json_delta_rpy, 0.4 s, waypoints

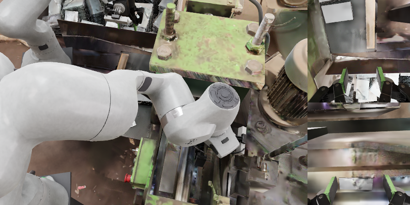R 534 -230 160, 0 0 -100, -34 -94 0, 88. L 352 284 224, 1 0 -100, -95 32 -1, 59. Camera 347 -490 974, 7 48 -87, 99 -14 0

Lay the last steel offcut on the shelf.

{"right": {"position": {"x": 1.2, "y": -1.0, "z": 5.2}, "grip": 0.91}, "left": {"position": {"x": 0.2, "y": 0.1, "z": -0.1}}}
